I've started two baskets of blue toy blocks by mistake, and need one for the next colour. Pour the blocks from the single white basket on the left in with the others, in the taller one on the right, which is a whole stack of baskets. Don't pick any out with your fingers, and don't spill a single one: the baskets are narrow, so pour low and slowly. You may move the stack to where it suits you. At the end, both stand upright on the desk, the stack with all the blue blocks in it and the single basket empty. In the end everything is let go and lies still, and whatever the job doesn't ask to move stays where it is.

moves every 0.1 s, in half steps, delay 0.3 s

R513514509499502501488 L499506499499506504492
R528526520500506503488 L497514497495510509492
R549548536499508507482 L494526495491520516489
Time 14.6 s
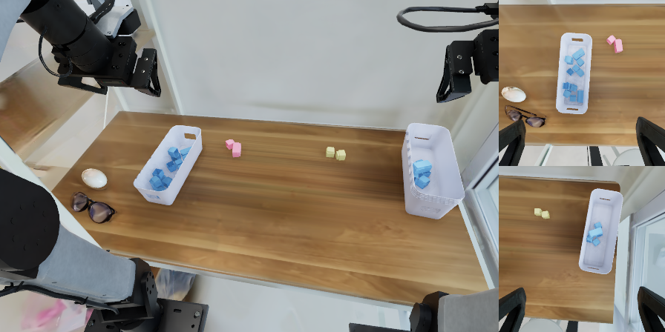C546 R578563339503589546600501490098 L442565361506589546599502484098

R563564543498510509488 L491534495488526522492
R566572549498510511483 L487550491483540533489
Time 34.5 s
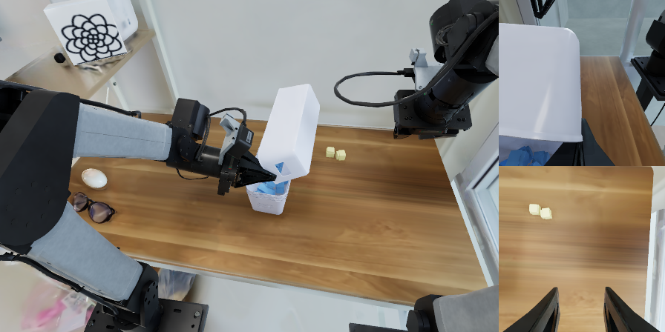C546 R568591352504591541599500489041 L506603342596524487486501401001

L501510501490500502500
L501506501493500502500
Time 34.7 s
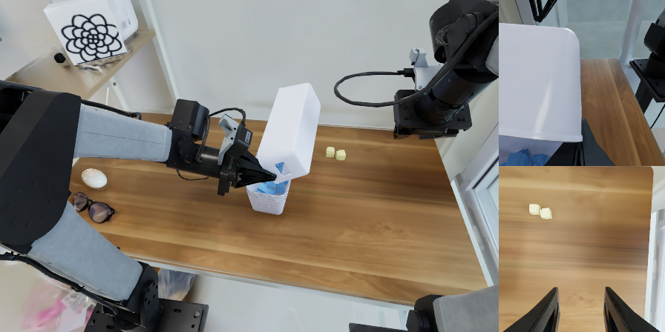C546 R568591352504591541599500489041 L506602341596523486486500401001

L501504501
hold
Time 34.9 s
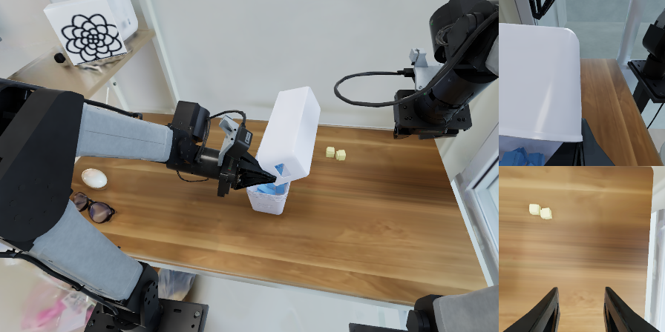C546 R568591352504591541599500489041 L506603341596523486486498401001

hold
hold
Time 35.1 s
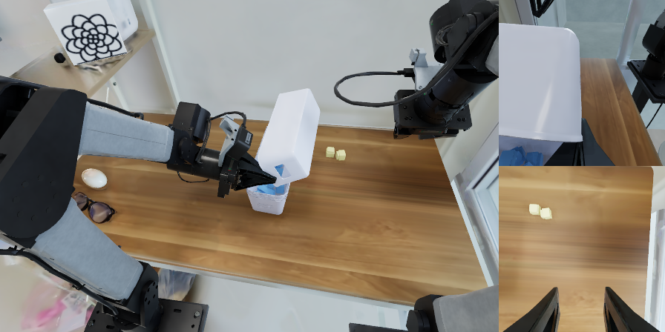C546 R568591352504591541599500489041 L506604341596523485486496401001

hold
L500498503
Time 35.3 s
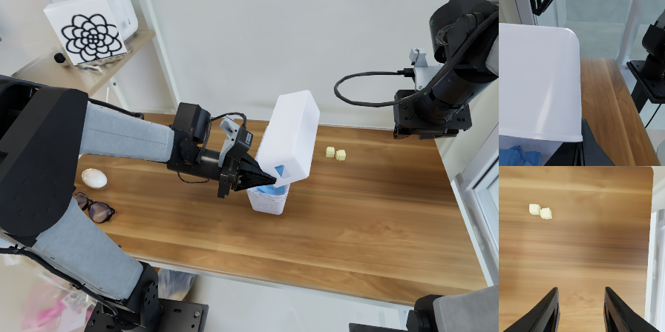C546 R568591352504591541599500489041 L506604341596523485486495401001

L500496503
L502496504
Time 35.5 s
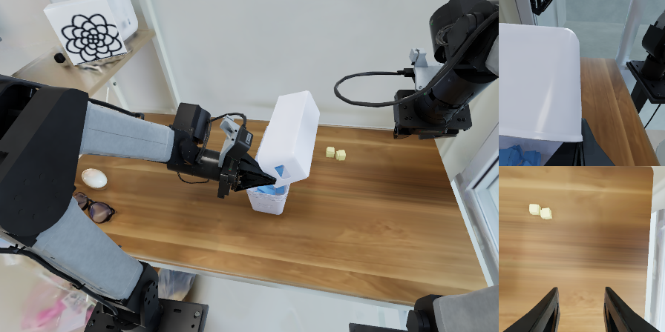C546 R568591352504591541599500489041 L506604341596523485486495401001

L502494504
L502496504
